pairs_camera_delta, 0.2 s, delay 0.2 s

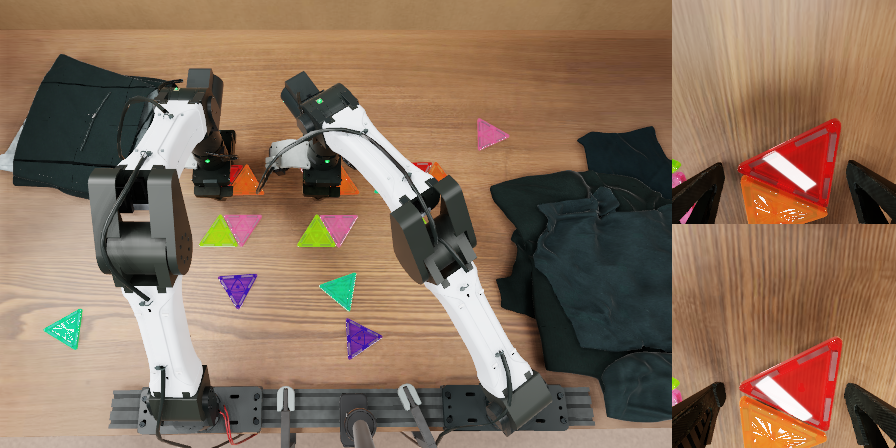R -35 -91 963, -13 33 93, -2 -94 33, 85. L -219 -90 964, 0 34 94, -2 -94 34, 85. Camera 899, 0 -32 -95

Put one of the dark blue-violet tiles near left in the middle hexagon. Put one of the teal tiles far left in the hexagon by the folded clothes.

R: position x=-6 y=-12 z=-40 rotation rx=+1.3 ry=-0.4 rz=+0.0 grip=+1 | L: position x=-6 y=-14 z=-41 rotation rx=+1.3 ry=+1.3 rz=+3.3 grip=+1
